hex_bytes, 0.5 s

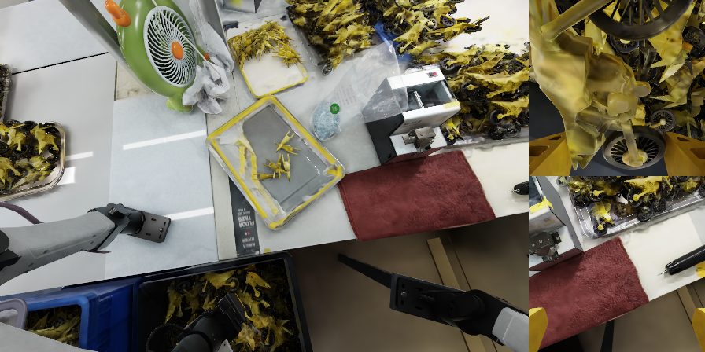R 479 237 93, 12 88 45, 97 -1 -23, 94. L -129 492 -188, 4 100 1, -78 4 -63, 56. Camera 540, -7 96 26, 100 7 0

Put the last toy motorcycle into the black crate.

80080080080080080000080A8198E67EA7ED805D87
